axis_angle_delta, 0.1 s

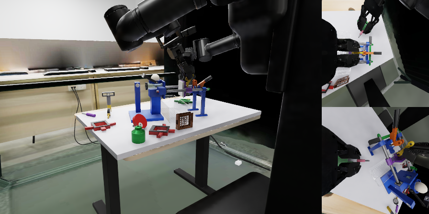R 473 -92 75, -33 41 -85, 76 65 1, 12. L 347 1 188, -19 -46 -87, -93 37 0, 8. Camera -407 690 313, 79 -55 -26, -57 -82 0

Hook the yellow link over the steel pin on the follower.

right position: 0.0 0.0 0.0; rotation: -0.31 0.35 -0.89 0.1; gripper: 0.0
left position: 0.1 0.0 -0.5; rotation: 0.00 0.27 0.96 0.2; gripper: 0.0
